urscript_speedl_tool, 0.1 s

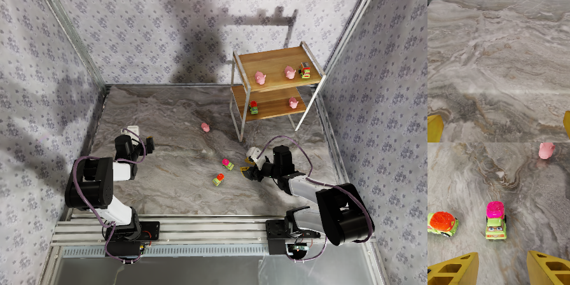R 131 887 414, -75 51 43, 52 4 85, 38. L -335 889 542, -6 48 87, 100 1 6, 93. Camera 959, 0 86 51, 100 0 0

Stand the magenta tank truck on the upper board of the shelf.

speedl(in_tool([-0.017, -0.021, 0.021, 0.02, 0.03, -0.04]), a=5) # right
rq_move(152) # right
speedl(in_tool([0.000, 0.000, 0.000, 0.00, 0.00, 0.00]), a=5) # left
rq_move(0) # left
